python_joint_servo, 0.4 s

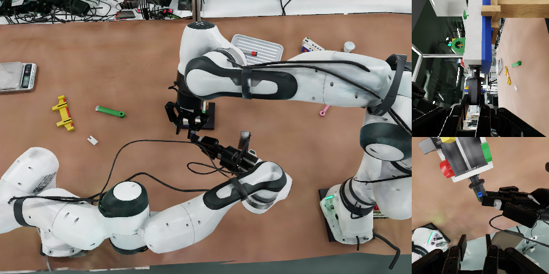R joints 86 12 -24 -101 32 108 75, 174 67 326, -39 18 -91, -41 -91 -1, 35. L joints 59 -81 -121 -60 12 58 -25, 192 34 233, 54 84 0, 2 -1 -100, 22. Camera -271 20 1221, 43 -2 -90, -4 -100 0
right.servo_j([1.495, 0.201, -0.426, -1.771, 0.558, 1.881, 1.312])
right.gripper.move(0.035)
left.servo_j([1.032, -1.411, -2.106, -1.047, 0.204, 1.005, -0.436])
left.gripper.move(0.022)

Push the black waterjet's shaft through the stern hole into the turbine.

right.gripper.move(0.036)
left.servo_j([1.033, -1.408, -2.109, -1.052, 0.208, 1.018, -0.442])
left.gripper.move(0.000)
